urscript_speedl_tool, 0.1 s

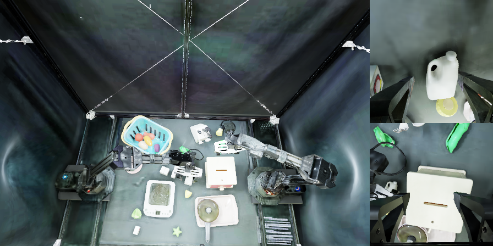R 226 1041 347, -14 98 11, 98 13 12, 60. L 53 1243 252, 5 97 -23, 98 -10 -19, 60. Camera 1261, 3 90 44, 100 -3 0

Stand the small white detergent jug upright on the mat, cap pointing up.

speedl(in_tool([0.000, 0.000, 0.000, 0.00, 0.00, 0.00]), a=5) # right
rq_move(0) # right
speedl(in_tool([0.007, 0.002, 0.007, 0.19, -0.43, -0.05]), a=5) # left
rq_move(0) # left
